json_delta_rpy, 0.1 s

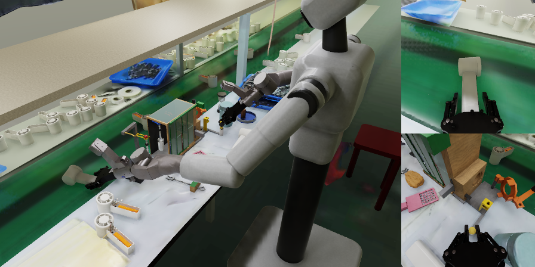R 409 -45 65, 54 45 -71, 64 -77 0, 15. L 664 484 1, 83 25 -50, 33 -94 7, 57. Camera -187 1022 825, 46 -69 -56, -84 -55 -1

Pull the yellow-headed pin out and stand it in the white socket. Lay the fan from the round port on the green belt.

{"right": {"grip": 0.00}, "left": {"grip": 0.83}}
